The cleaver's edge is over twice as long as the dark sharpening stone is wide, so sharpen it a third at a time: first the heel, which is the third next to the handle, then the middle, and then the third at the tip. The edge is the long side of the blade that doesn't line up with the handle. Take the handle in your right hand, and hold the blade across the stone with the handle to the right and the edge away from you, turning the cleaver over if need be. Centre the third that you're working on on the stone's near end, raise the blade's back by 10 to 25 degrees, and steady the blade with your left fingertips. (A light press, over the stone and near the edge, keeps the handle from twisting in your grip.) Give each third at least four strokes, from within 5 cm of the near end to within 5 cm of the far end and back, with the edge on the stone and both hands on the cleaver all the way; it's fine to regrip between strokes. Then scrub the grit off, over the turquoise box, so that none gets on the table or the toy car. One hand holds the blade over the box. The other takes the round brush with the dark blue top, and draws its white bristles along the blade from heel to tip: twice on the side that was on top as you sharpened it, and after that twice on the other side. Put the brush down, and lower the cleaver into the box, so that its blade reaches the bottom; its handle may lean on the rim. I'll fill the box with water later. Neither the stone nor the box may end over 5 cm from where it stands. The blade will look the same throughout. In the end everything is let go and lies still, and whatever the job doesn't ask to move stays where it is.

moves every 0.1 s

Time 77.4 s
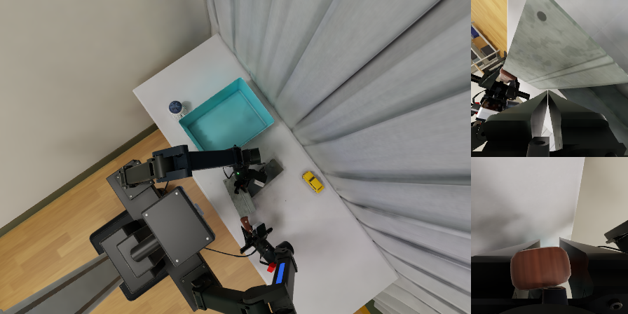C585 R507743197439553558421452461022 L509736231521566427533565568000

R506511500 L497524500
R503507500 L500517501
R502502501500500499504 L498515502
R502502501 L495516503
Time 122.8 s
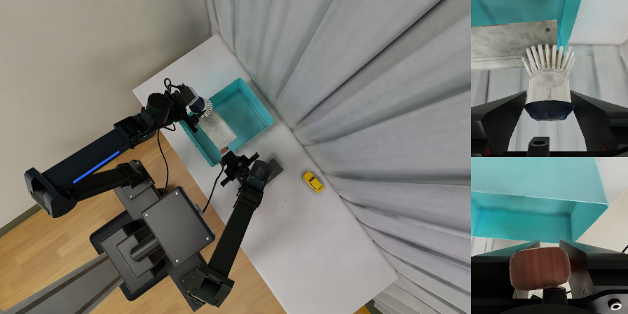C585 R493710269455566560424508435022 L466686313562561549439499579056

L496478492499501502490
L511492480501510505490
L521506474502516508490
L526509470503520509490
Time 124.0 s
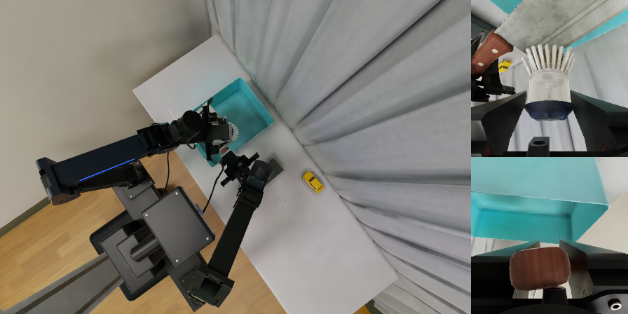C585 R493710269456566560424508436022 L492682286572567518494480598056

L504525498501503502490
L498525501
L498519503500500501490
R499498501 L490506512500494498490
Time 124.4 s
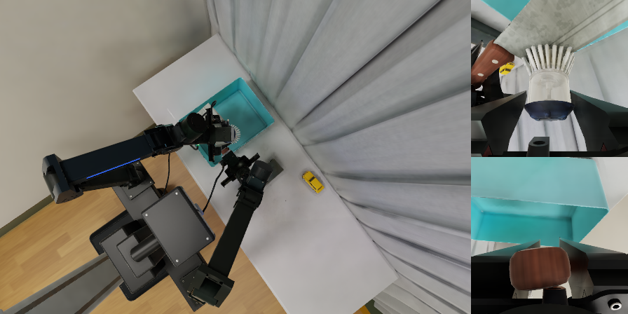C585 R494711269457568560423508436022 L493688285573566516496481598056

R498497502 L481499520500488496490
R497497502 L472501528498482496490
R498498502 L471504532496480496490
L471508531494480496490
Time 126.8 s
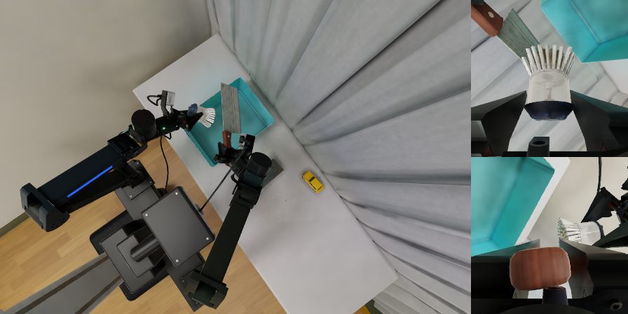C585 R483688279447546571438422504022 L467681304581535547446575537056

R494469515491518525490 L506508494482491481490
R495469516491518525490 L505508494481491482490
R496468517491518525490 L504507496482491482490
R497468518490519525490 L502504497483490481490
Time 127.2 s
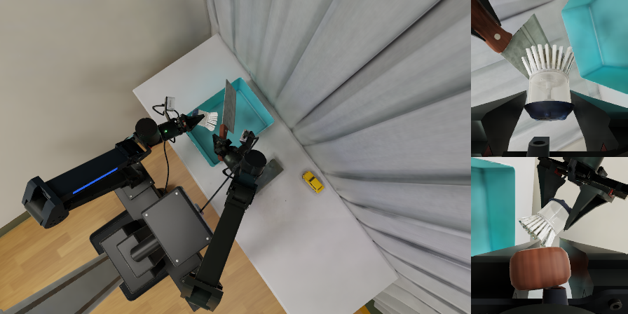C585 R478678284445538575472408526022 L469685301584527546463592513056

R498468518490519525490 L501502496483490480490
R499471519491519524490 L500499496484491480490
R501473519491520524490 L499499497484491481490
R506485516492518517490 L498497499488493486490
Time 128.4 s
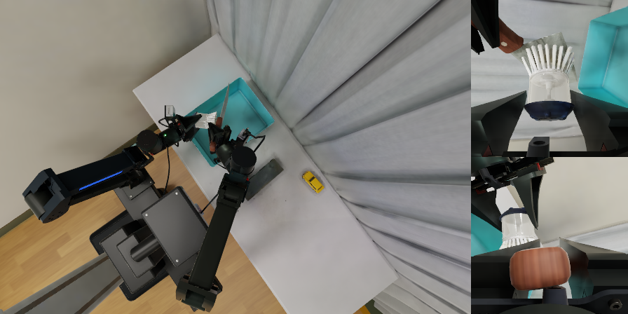C585 R475668290450533580519414547022 L469684300584514552493599485056

R507499504502504497490
R504499502501502498490
hold
hold
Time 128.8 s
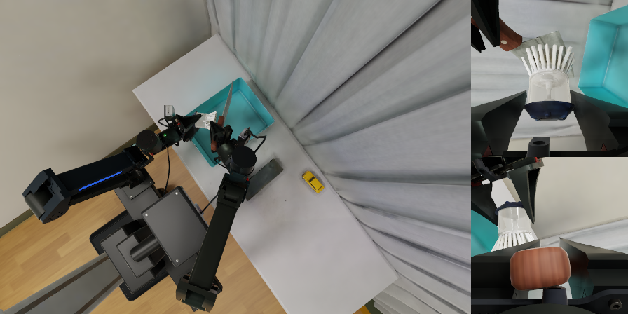C585 R476667291453532582518413545022 L469684300584514553493599486056

hold
hold
hold
hold
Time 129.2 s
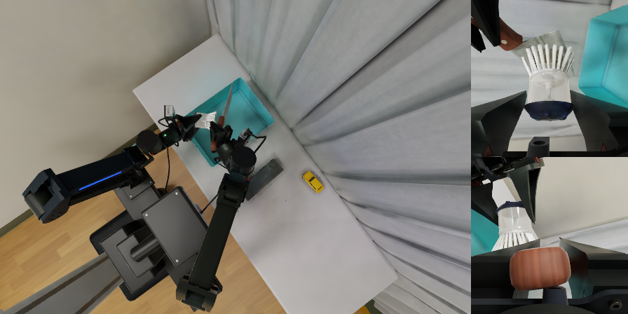C585 R476668291453533582518413545022 L469684300584514553493599486056

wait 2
L505498500500501499490
L511495499501501498490
L517494498
L519493497
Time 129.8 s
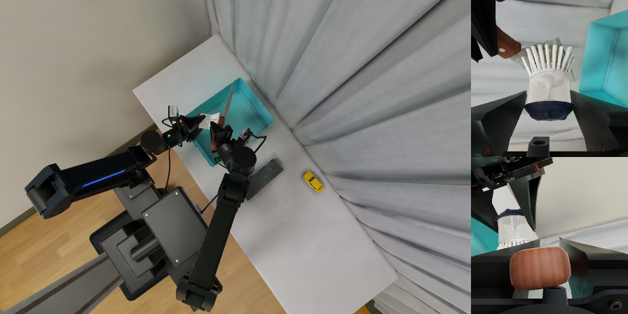C585 R476668291453533582518413546022 L473684299585514551492599486056

L518495497500498498490
L517496497
L513498503499499498490
R494499499 L509500509498501497490
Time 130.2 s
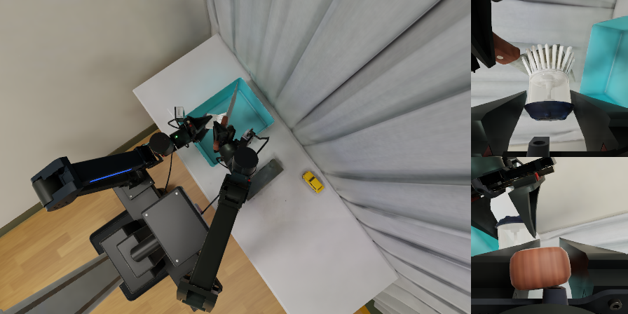C585 R479668291456534583519413545022 L478684299583514554493599486056

R491499499500497501490 L510506519494504496490
R493499499500497501490 L514511525492507496490
R494499499 L518513527490509496490
R495499499 L520514526490511496490
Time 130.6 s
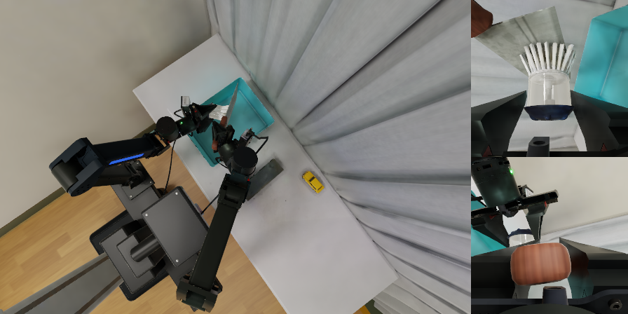C585 R477668291455533583518413545022 L482691311586518549494597475056

R496500499 L519519525488510498490
L518525524486509500490
L518524525486508500490
R504501501 L518522526486508500490
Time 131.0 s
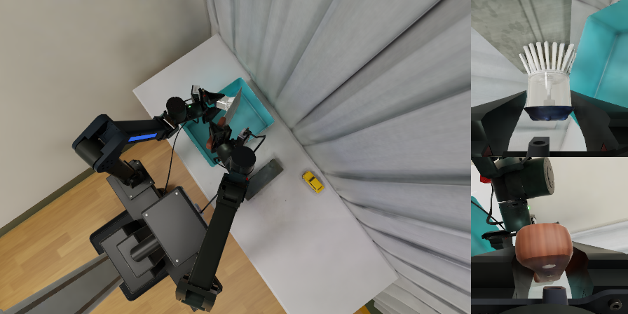C585 R475667291452533581518413546022 L488700323589524538491592462056

R504501501 L512518525488507499490
R504501501 L506516523489506499490
R505501501 L489504513496504498490
R505501501 L475492505502502497490
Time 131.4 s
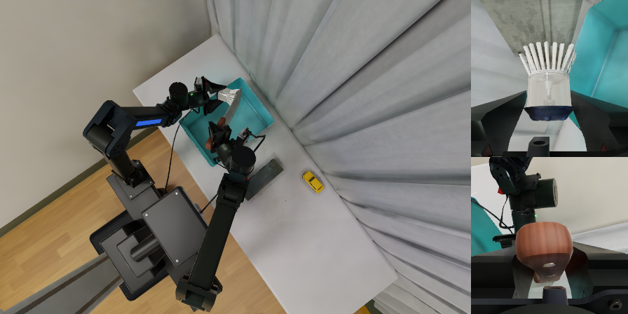C585 R475667291451533581518413546022 L487704331591526531490588454056

R505501501 L472480480510500496490
R504501501 L477473459515499496490
R503501501 L480468445518499496490
R502500500 L479465444519497495490
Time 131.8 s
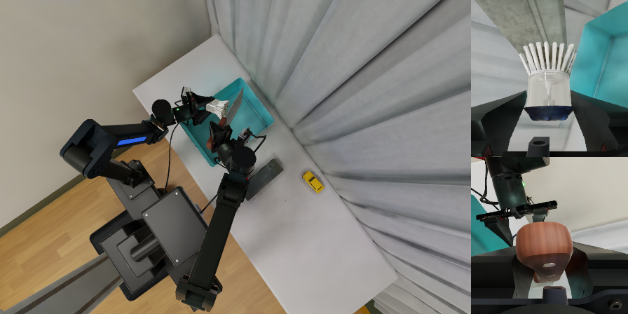C585 R476667291453533582518413545022 L478694314592517536494595470056

L482474450516496498490
L486483456512496500490
L501493475507497502490
L514499491502498502490
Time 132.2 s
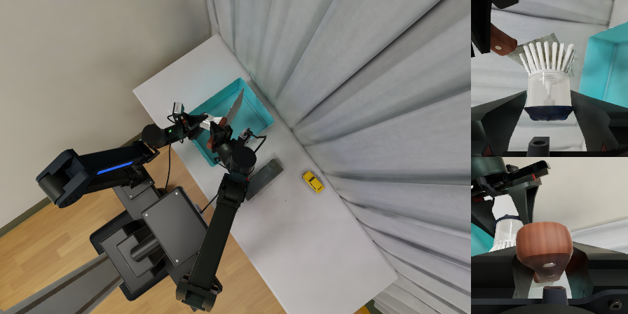C585 R476667291453533582518413545022 L475687300591510540496599484056

L519500497
L519498496
L515493499501500497490
L512489501502501495490
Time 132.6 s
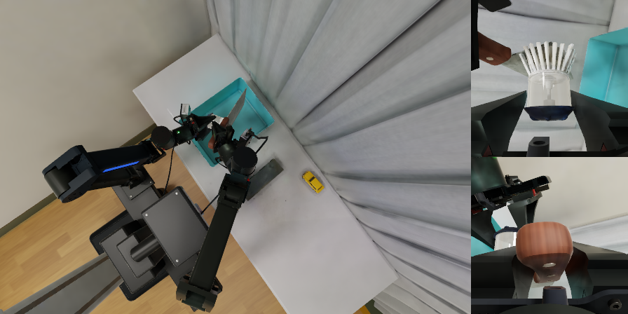C585 R478667291455533583518413545022 L481687300590511542495599484056

R495500500 L513495512498504495490
R494500500 L516503522495506495490
R494500499 L519511525491509496490
R495500499 L521513524490510497490
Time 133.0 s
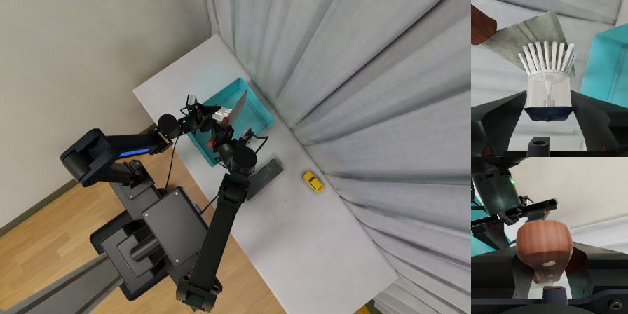C585 R477667291455533583518413545022 L486690310592511538498597477056

R496500499 L523518523488511499490
R497500500 L523524522486511502490
L523525521486510503490
L523522521486509502490
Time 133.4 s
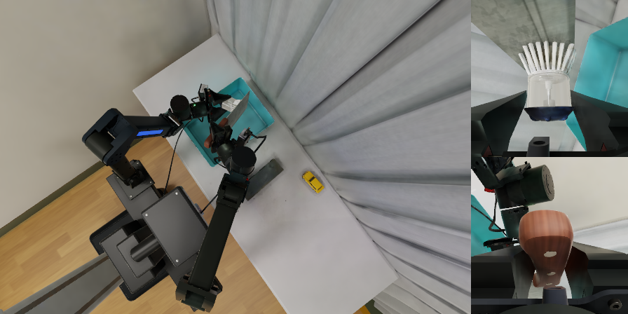C585 R476667291453533582518413545022 L495698321595517527494593464056

L520519522488508501490
R502501500 L516518522489507501490
R503501501 L499515520492505501490
R505503501 L484513518494504501490
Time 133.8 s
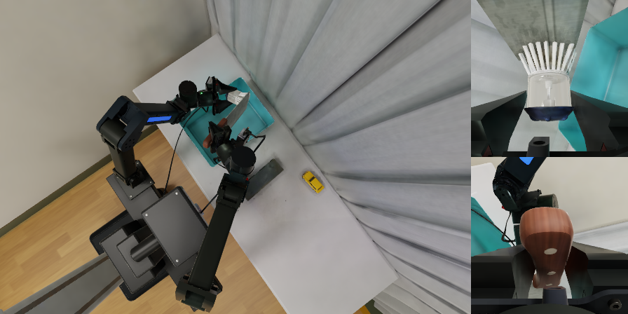C585 R475667291451532581518413546021 L498704330596520518490588454056

R509508500502500498490 L472501514505502504490
R513513499503499496490 L467491512514501508490
R516514496505497493490 L466489510524502512490
R517514494506496491490 L467496510528503515490
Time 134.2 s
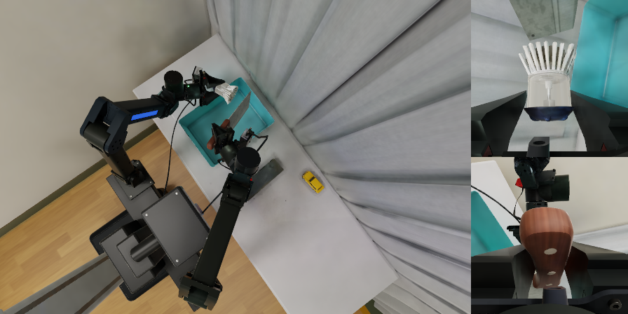C585 R478670290449531580513411543021 L485700336594526524480594473056

R514511493508495491490 L465506512529504517490
R512511493508494491490 L464510513529505518490
R511512493508494492490 L463514512529506519490
R511513492507494492490 L463516510528507519490
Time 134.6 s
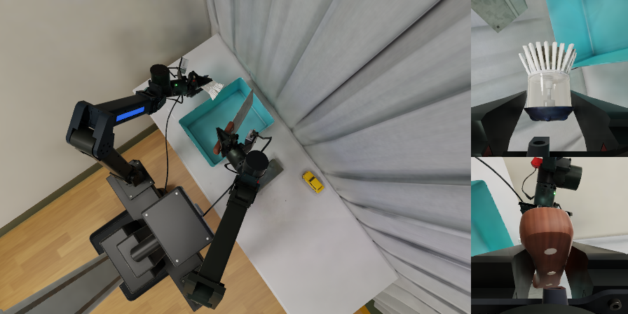C585 R481674287445529578503407536021 L472703340588537531458591508056

R511513492508495492490 L462520508527509520490
R509513492508495491490 L462522506526510521490
R508513492508494491490 L463525500525512522490
R508514492508494492490 L464527497524513522490
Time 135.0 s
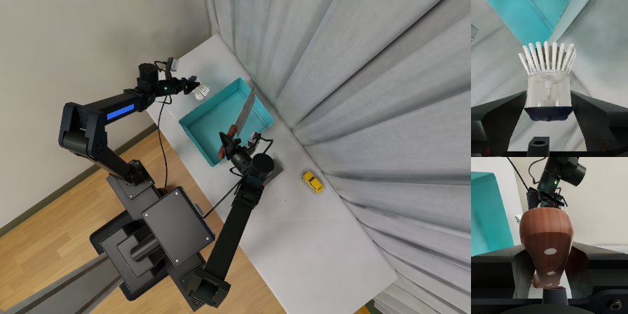C585 R483678284441526577492404527021 L457710342580550535440569540056

R508514491508494493490 L465529492522516522490
R507515491508494493490 L467529489521517523490
R507514491508494493490 L470529483518520523490
R506514491509494493490 L472530481517521523490
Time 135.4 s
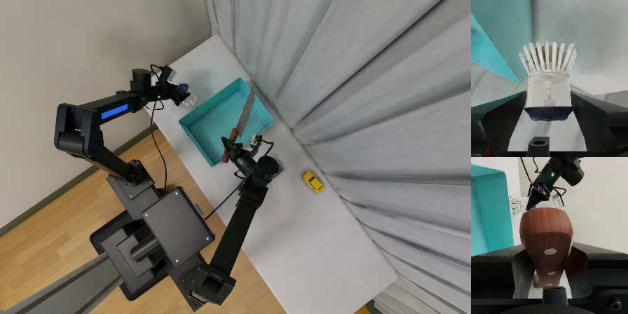C585 R485683281437524574485403518021 L445721338570563533435536567056

R506514490509494493490 L472530478515522522490
R506514490509495493490 L472529477513523522490
R505512490509495494490 L473525478511523520490
R504511490508495494490 L474524479509523519490
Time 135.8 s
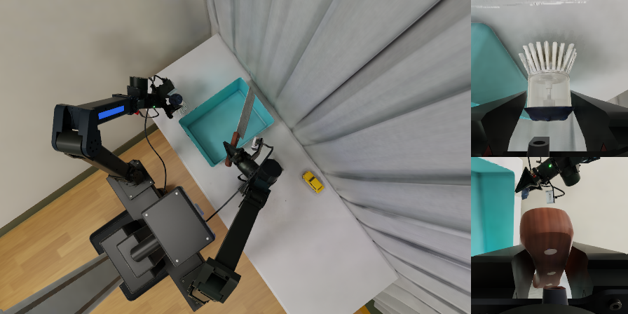C585 R487687278434521572478403508021 L435731330558577527450507586056

R502505493506496496490 L484516488507516512490
R501501495504497497490 L493509496505510506490
R501500496502498498490 L499504499502504501490
R501501497 L501502499
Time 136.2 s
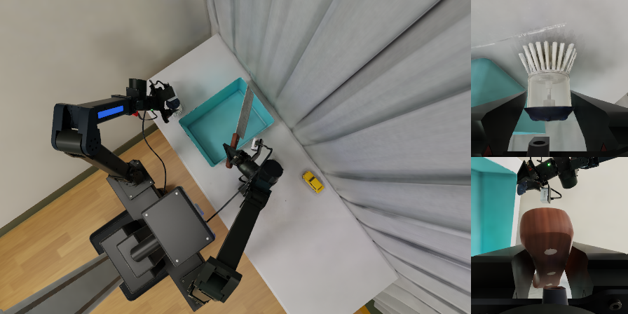C585 R486688277432520571475403503021 L431734329554580526461496592056

R502501498 L501501498
R502500498 L501501497
R502500498 L501501497
R502500498 L502501497
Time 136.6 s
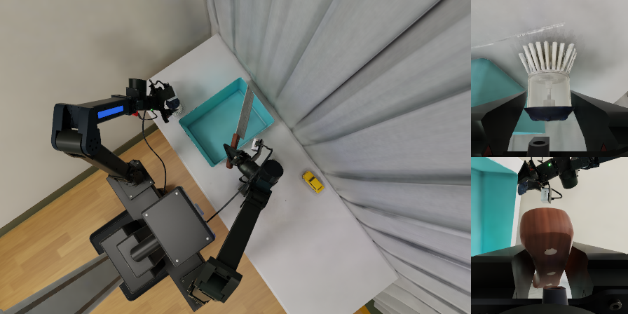C585 R487688277432520571474403503021 L431735329554580526461496592056

L502501497
L502500497
L502500498
L501500498
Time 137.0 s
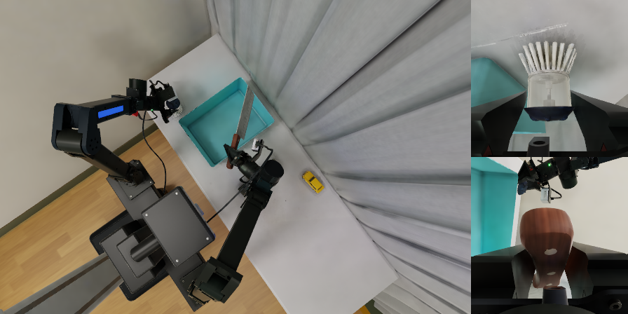C585 R487688277432520571474403502021 L432735328554580526461498592056

hold
hold
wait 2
L500504499
L500509498499500500490
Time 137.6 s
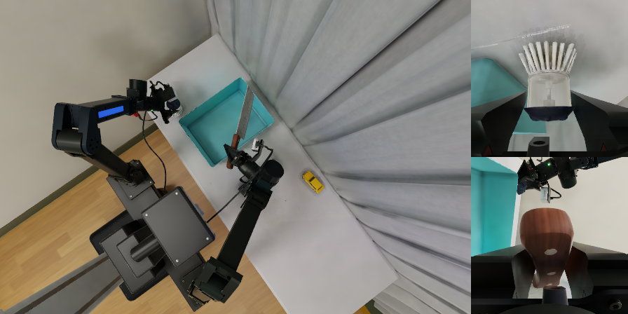C585 R487688277432520571474403502021 L432736328555580525461499592056

L500511500
L500510503
L500505504
L499503503
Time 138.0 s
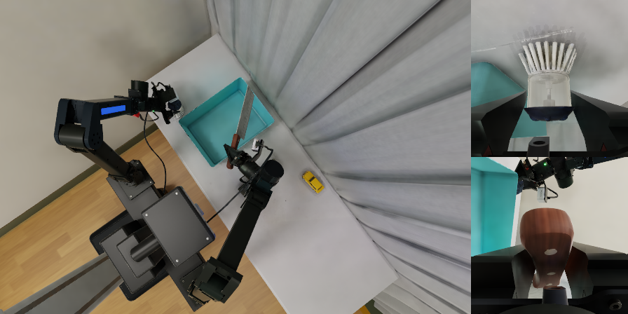C585 R487688277432520571474403502021 L432738328556579524461500592056

L497503501501500502529
L497503501501500503529
L497503501501500503524
L498502501501500502506
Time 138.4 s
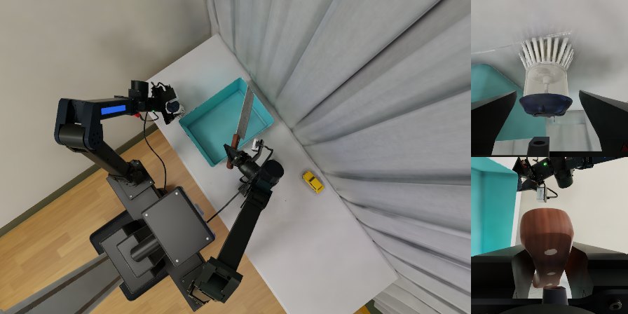C585 R487688277432520571474403502021 L432738328555580525461499592083

hold
hold
hold
L494493497
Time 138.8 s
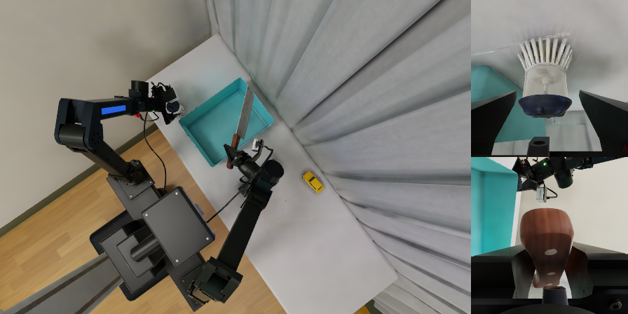C585 R487688277432520571474403502021 L431738328555580525461498592083

L488484494499500500500
L486471492499499500500
L487463491498498500500
L510457489494494499500
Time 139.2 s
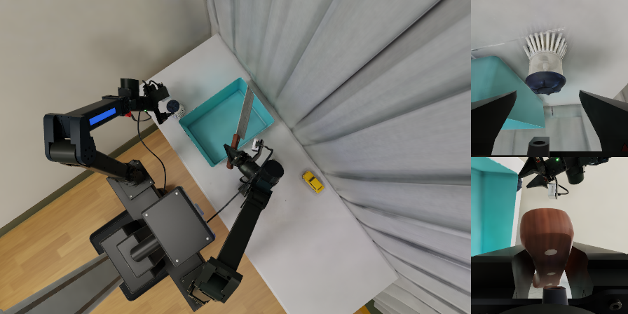C585 R487688277432520571474403502021 L428727326553581526459498591083

L532455486489489498500
L548456483486485498491
L551457482484481499491
L552460480483479500489
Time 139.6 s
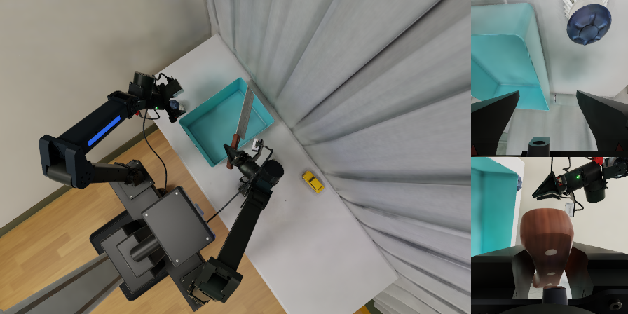C585 R487688277432520571474403502021 L446710320551583522446511583074

L551463478484478500494
L551465477484478501492
L550465477485477501494
L550464476486477500492
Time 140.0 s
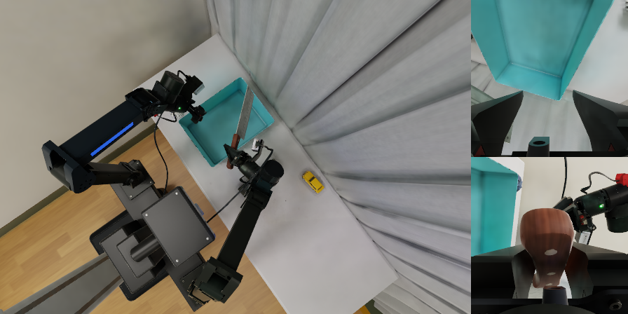C585 R487688277432520571474403502021 L468696312547587518429525566064

L549463474487477500494
L549463473488476500492
L548463472488475500494
L544468473489475500492
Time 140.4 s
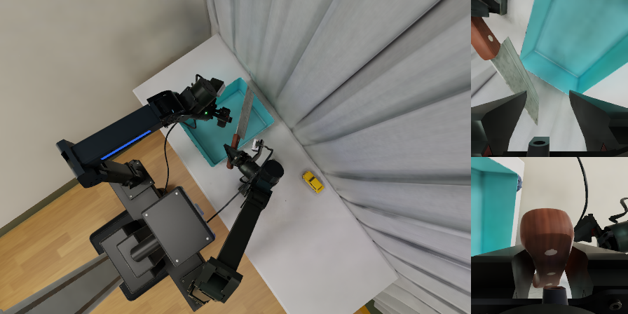C585 R487688277432520571474403502021 L489681301544588516416534542054

L542472474490476500494
L526482484493482500500
L511489494497488500500
L501495502499493500500
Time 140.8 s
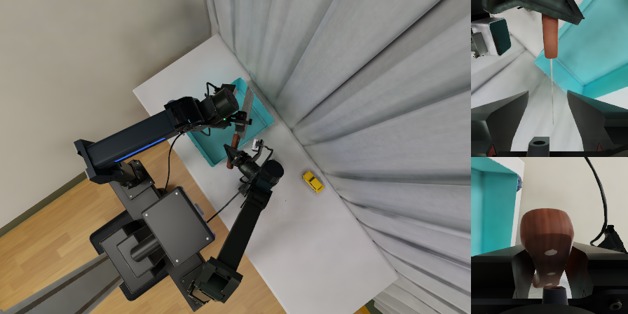C585 R487688277432520571474403502021 L499675295542589516411538524050

L499497506501495500500
L499498504
L499498504
L499498504
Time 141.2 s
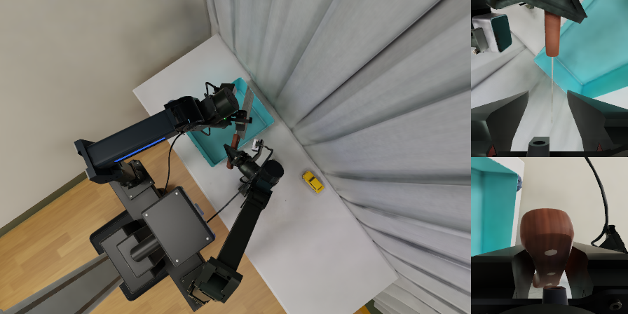C585 R487688277432520571474403502021 L499675295542589517410538522050

L499499504
L499499503
L499499502
hold
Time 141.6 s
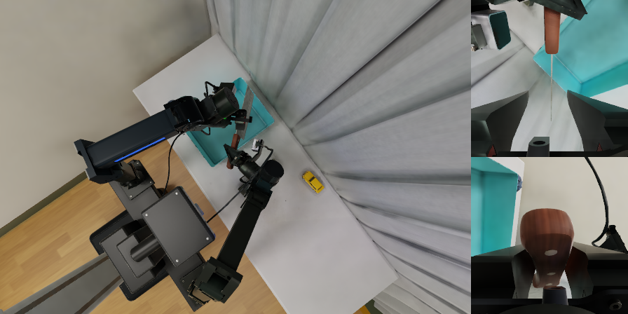C585 R487688277432520571474403502021 L499675296541589518410538521050

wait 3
L505511502
L510522504
L515530506500500500494
L517532506500501500494
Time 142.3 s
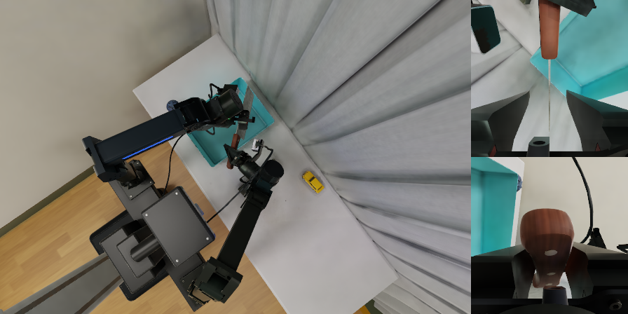C585 R487688277432520571474403502021 L502683298540590518409537521047

L513520504500501499492
L508510502501501499494
L504501500501501498460
L502501499500501499460
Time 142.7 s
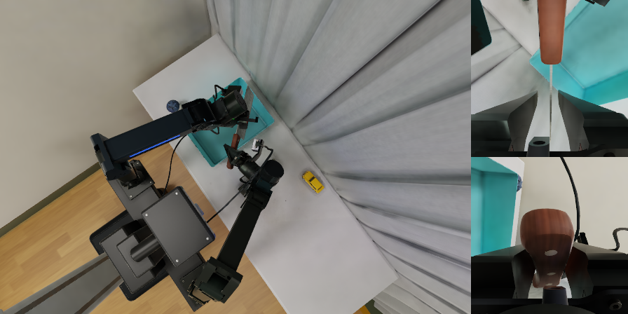C585 R487688277432520571474403502021 L504687299541589518409537521016

L501501498500501500474
L502500498500501499493
L502499498
L502499498
